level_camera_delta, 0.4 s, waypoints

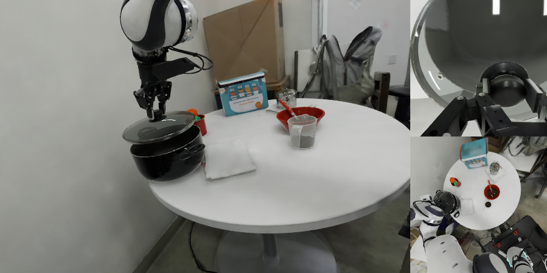R -194 150 623, -25 95 19, -58 1 -81, 45. Camera 345, -9 39 92, 98 22 0

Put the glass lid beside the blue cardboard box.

R507488494498501498459
